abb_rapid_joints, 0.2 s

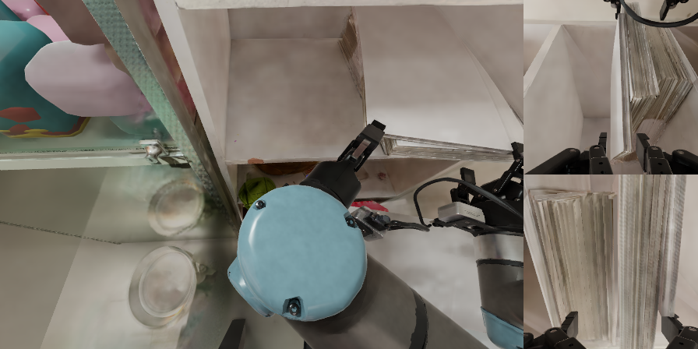R joints 61 -72 145 -72 86 -90, 523 -362 105, 91 -42 0, 0 0 100, 87. L joints 45 -70 125 -55 -270 90, 551 -99 150, 72 -69 -1, -1 0 -100, 35. Camera 346 110 410, 46 -4 -89, -5 -100 2
T_ROB_R: MoveAbsJ [61.1,-72.2,144.9,-72.2,85.9,-90.0], vmax, fine, tool0;
T_ROB_R: g_MoveTo 87.0;
T_ROB_L: MoveAbsJ [45.5,-69.7,124.9,-55.2,-270.2,89.9], vmax, fine, tool0;
T_ROB_L: g_MoveTo 34.9;

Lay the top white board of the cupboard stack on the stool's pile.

T_ROB_R: MoveAbsJ [61.0,-72.2,144.9,-72.3,85.8,-90.0], vmax, fine, tool0;
T_ROB_R: g_MoveTo 87.6;
T_ROB_L: MoveAbsJ [45.6,-67.8,121.9,-54.1,-270.1,89.9], vmax, fine, tool0;
T_ROB_L: g_MoveTo 34.3;
